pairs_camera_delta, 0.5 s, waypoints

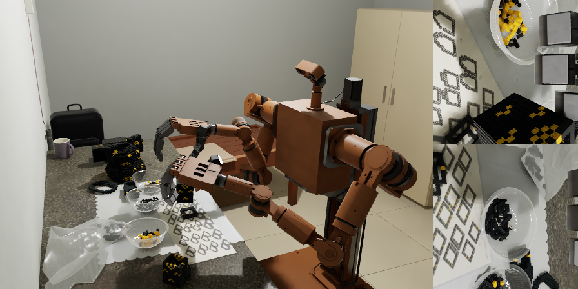R -150 58 1679, -4 99 12, 81 11 -58, 79, tips -133 -43 139, -182 -132 130, -160 -163 127, -135 -189 115. L -107 168 1552, -4 77 64, -87 29 -40, 47, tips -131 57 132, -157 127 126, -114 137 127, -89 162 116. Base. Head -9 43. Camera 868, 0 -94 -34

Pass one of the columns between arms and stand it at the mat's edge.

R: position x=+31 y=+42 z=-24 rotation rx=-12.4 ry=-12.2 rz=-4.8 grip=-1 index index_x=+0 index_y=+0 index_z=+0 middle middle_x=+0 middle_y=+0 middle_z=+0 ring ring_x=+0 ring_y=+0 ring_z=+0 | L: rotation rx=-0.1 ry=+0.1 rz=+0.1 grip=-1 thumb thumb_x=+0 thumb_y=+0 thumb_z=+0 index index_x=+0 index_y=+0 index_z=+0 middle middle_x=-1 middle_y=+1 middle_z=+0 ring ring_x=+0 ring_y=+0 ring_z=+0 | base forward=+0 left=+0 turn_left=+0.0
